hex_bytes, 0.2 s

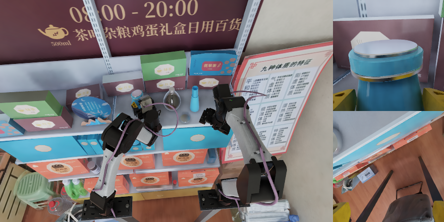R 180 743 434, -9 96 26, 90 19 -39, 72. L -160 803 620, -48 -2 87, 87 4 49, 57. Camera 867, -2 82 57, 100 3 0

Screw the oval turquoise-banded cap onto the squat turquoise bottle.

80186C86E7F38B56913B674B7F87FB8087FF810D1D
